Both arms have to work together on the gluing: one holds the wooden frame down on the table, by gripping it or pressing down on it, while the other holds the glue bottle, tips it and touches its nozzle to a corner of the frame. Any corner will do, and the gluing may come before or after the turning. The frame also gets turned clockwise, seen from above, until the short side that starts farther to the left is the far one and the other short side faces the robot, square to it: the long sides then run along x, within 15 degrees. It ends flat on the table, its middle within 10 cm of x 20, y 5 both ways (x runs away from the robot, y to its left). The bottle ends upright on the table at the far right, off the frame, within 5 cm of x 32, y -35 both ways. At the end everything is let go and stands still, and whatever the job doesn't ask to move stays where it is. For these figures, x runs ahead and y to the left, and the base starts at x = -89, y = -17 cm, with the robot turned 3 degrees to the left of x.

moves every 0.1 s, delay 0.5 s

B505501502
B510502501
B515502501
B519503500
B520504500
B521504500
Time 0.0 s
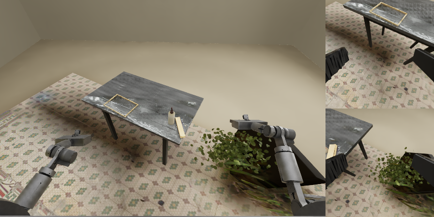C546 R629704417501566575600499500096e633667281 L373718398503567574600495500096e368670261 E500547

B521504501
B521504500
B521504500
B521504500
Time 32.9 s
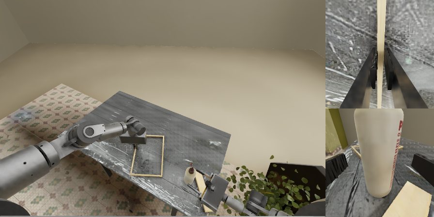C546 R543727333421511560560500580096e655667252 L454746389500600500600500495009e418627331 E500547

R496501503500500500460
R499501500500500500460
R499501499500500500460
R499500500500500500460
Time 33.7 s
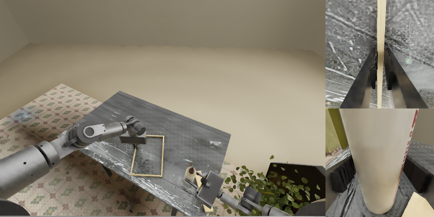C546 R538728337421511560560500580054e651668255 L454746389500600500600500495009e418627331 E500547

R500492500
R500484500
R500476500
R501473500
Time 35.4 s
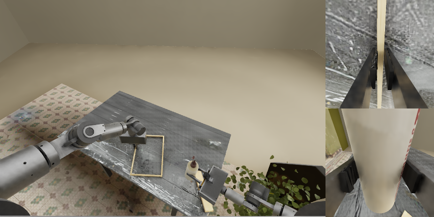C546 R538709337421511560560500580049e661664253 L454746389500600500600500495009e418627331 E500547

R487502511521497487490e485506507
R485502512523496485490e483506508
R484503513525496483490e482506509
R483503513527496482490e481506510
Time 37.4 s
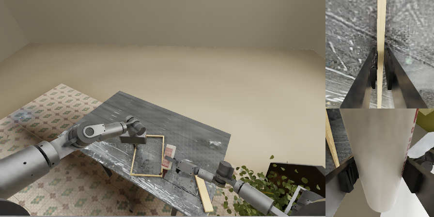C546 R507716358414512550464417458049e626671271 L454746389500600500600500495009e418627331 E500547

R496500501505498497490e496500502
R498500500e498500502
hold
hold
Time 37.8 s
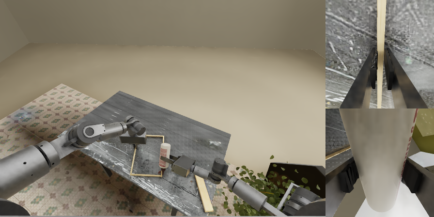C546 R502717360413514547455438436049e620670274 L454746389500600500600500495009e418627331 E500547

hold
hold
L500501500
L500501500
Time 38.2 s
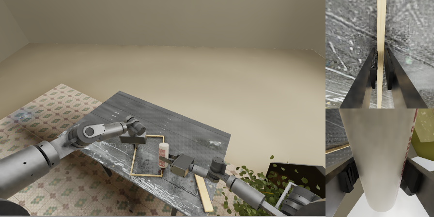C546 R500717361413515547454444431049e619670274 L454746389500600500600500495009e418627331 E500547

L500502500
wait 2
L500502501
L500502501
R500502500e496498498
L500500500
hold
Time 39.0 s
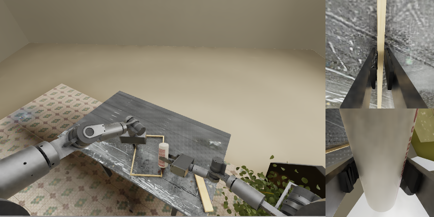C546 R500717361413514546454444431049e619670274 L454747389500600500600500495009e418627331 E500547

hold
hold
hold
hold
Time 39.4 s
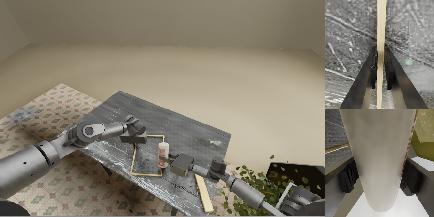C546 R500716361413514546454444431049e619670274 L454746390500600500600500495009e418627331 E500547

hold
R500501500
R499502499
R498503499
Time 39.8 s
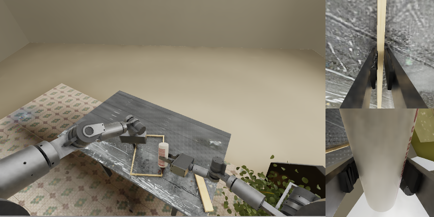C546 R500716361413514546454444431049e619670274 L454746390500600500600500495009e418627331 E500547

R498502499
R499502500
R499502500
R498502499
R498502499
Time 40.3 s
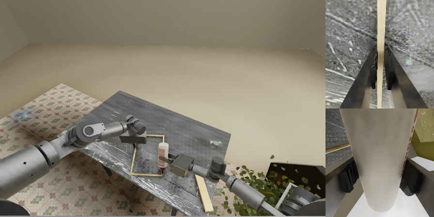C546 R500717360413514546454444431049e618670274 L454746390500600500600500495009e418627331 E500547

R499502500
R500502500
R500503500
R500503500
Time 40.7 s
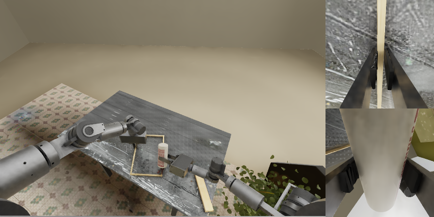C546 R499717360413514546454444431049e617670274 L454746390500600500600500495009e418627331 E500547

R500503500
R500503500
R500503500
R500503500
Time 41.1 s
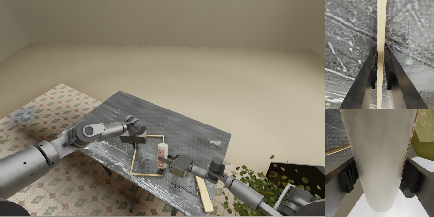C546 R499718360413514546454444431049e616670273 L454746390500600500600500495009e418627331 E500547

R500502501
R500502501
R500503500
R500503500
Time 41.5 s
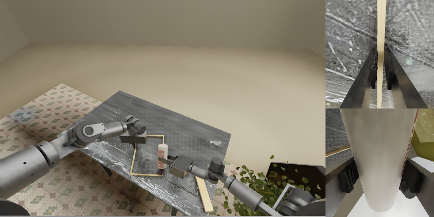C546 R499719360413514546454444431049e616670273 L454746390500600500600500495009e418627331 E500547

R500500500
R500500500
hold
hold
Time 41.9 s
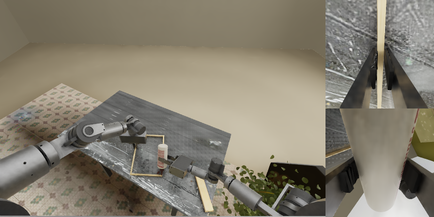C546 R499720360413514546454444431049e615670274 L454746390500600500600500495009e418627331 E500547

hold
hold
hold
hold
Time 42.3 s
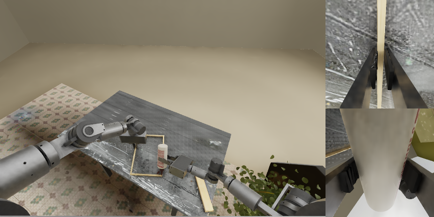C546 R499720360413514546454444431049e615670274 L454746390500600500600500495009e418627331 E500547

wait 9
R500496500
R500491500
R500483500497501503490
R500477500494502506490
R501474499491503510490
R501473499489503513490
R501476500488504513490
R501479501487504513490
R500484500487504514490
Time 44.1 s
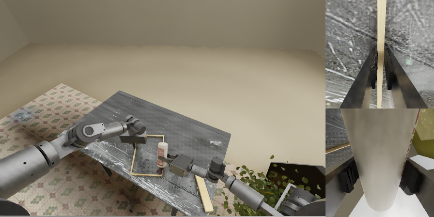C546 R498714360413513547455440433049e618670273 L454746390500600500600500495009e418627331 E500547

R500488500487504514490
R500495500493502508490
hold
hold
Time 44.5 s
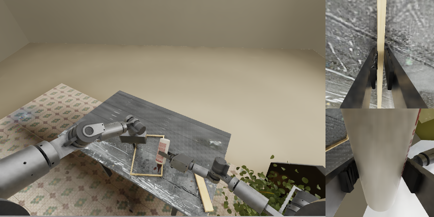C546 R499703360414505550465423447049e620671270 L454746390500600500600500495009e418627331 E500547

hold
hold
R502501501498501500490e502501500
R506503504494501503490e504501500
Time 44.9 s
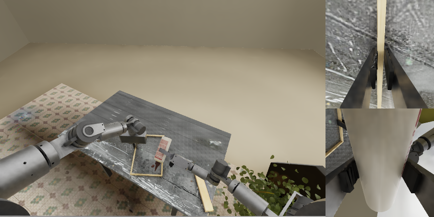C546 R499699360415499553475412459048e618671267 L454746390500600500600500495009e418627331 E500547

R512507507489502507490e505501501
R518510512484504510490e507501501
R524512515480505512490e509501502
R530514518477507515490e512501502
R535516521475508518490e513500502
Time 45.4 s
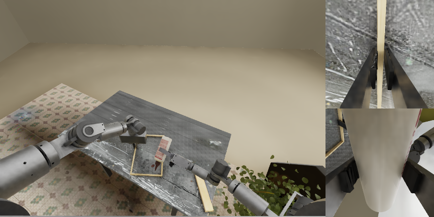C546 R499699361416500554476411462049e619671267 L454746390500600500600500495009e418627331 E500547

R539517523473509520490e513500502
R544517525472510522490e515500502
R547517526472511524490e515500502
R550517526472512525490e516499502
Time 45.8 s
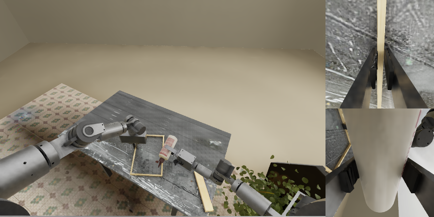C546 R508703366420501559491401489048e622671267 L454746390500600500600500495009e418627331 E500547

R553516525473513526490e516499502
R554515525475513526490e516499502
R554515524478513526490e514499502
R553513522480513526490e513499502
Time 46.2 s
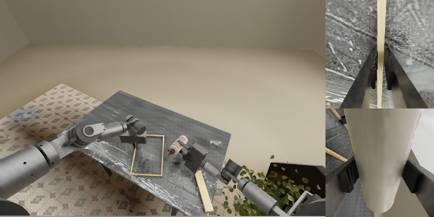C546 R525710376428503570525408529049e628671268 L454746390500600500600500495009e418627331 E500547

R550512519482512524490e513499502
R546510517485511522490e512499502
R540508514488510519490e510499502
R533507511491509515490e508499501
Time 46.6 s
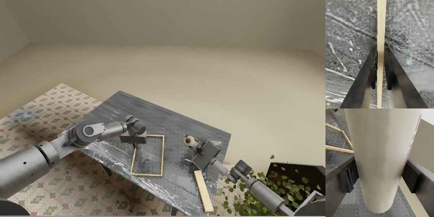C546 R548716387441507581564443552049e634670269 L454746390500600500600500495009e418627331 E500547

R525505508494506511490e506499501
R514503504497503506490e503500500
R506501502e501500500
hold
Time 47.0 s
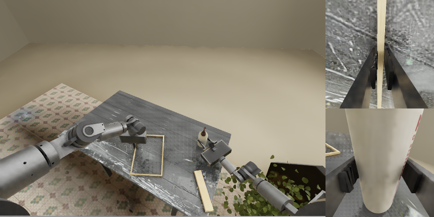C546 R568721395453509588586484548049e639669270 L454746390500600500600500495009e418627331 E500547

hold
hold
hold
R500502500
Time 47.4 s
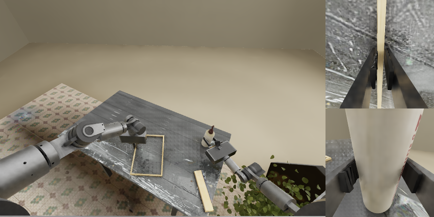C546 R577722398459510591591499541049e642669270 L454746390500600500600500495009e418627331 E500547

R500503500
R499503500499500499490
R500503500
R500503500
R500503500
R499503500500500499490
R500503500
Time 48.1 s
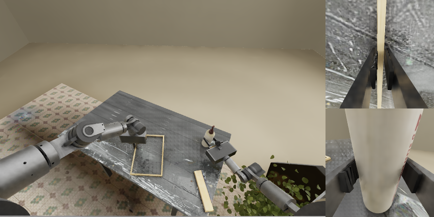C546 R577723398459511591591500541049e641669270 L454746390500600500600500495009e418627331 E500547

R500503500500500499490
R500503500
R500503500501500498490
R500503500
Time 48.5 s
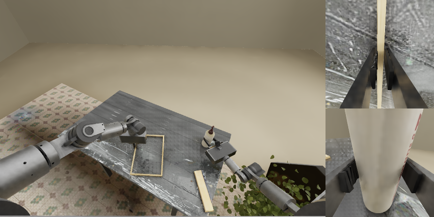C546 R578724398459512591591499541049e641669270 L454746390500600500600500495009e418627331 E500547

R499503500
R499503500
R500503500500500499490
R500504500
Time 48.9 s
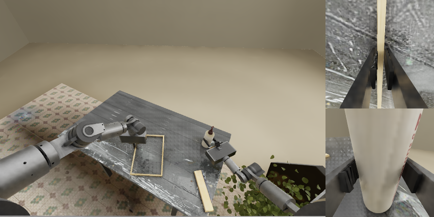C546 R578725398459512591591498541049e641669271 L454746390500600500600500495009e418627331 E500547

R500503500
R499503500
R499503500
R500503500
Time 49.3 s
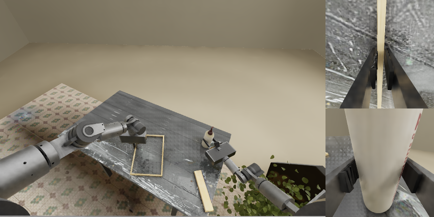C546 R578726398460512591591497541049e640669271 L454746390500600500600500495009e418627331 E500547

R500500500
hold
hold
hold
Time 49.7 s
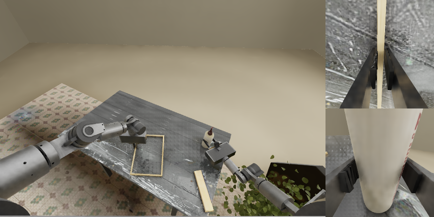C546 R578727398460512591591496541049e639669271 L454746390500600500600500495009e418627331 E500547

hold
R500501500500500500540 L500500500500500500540
R500501500500500500540 L500500500500500500540
R500501500500500500535 L500501500500500500519
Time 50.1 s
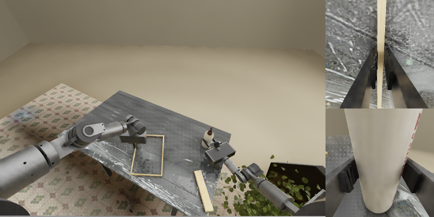C546 R577727398460512591591496541049e639669271 L454746390500600500600500495009e418627331 E500547

R500501500500500500507
hold
hold
hold
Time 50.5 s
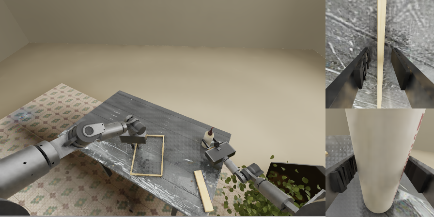C546 R577727398460512591591496541075e639669271 L454746390500600500600500495040e418627331 E500547

hold
R502495496 L500494500
R503489493 L500488500
R507477485 L500476500
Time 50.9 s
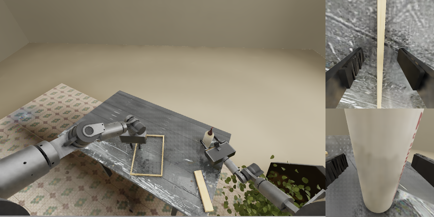C546 R577727398460512591591496541095e640669271 L454746390500600500600500495049e418626331 E500547

R510469478 L500469500
R512465475e532499462 L500464501e469424558
R513466474e532501461 L495459502e476434545
R511475478 L497469504
R509480483 L500476503
R505490491 L500488501
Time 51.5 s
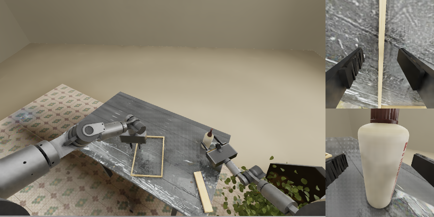C546 R579724394460512591591496541095e643669266 L455744389500600500600500495049e417624334 E500547

R501498497 L500497501
hold
hold
hold
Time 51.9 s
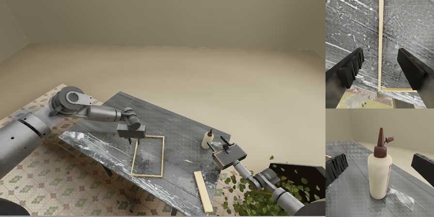C546 R584709384460512591591496541095e653666253 L454729389500600500600500495049e409600349 E500547

hold
hold
hold
hold
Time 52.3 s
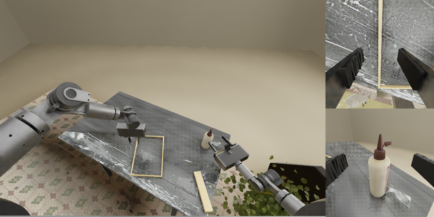C546 R584708383460512591591496541095e655666250 L454727390500600500600500495049e409597350 E500547

hold
hold
hold
hold
